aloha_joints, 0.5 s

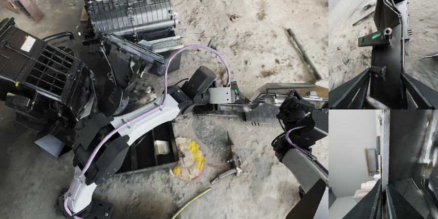R joints -15 117 65 42 -11 88, 564 -363 178, 98 -6 -17, -17 0 -99, 7. L joints -32 128 101 -13 15 40, 497 -108 140, 50 -61 -62, -87 -33 -37, 52. Camera 144 2 743, 38 10 -92, 28 -96 1
[-0.553, 2.240, 1.770, -0.224, 0.256, 0.701, 0.58, -0.254, 2.042, 1.139, 0.726, -0.196, 1.530, 0.08]

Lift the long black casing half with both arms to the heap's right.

[-0.556, 2.259, 1.751, -0.190, 0.261, 0.732, 0.13, -0.257, 2.055, 1.103, 0.766, -0.173, 1.536, 0.00]
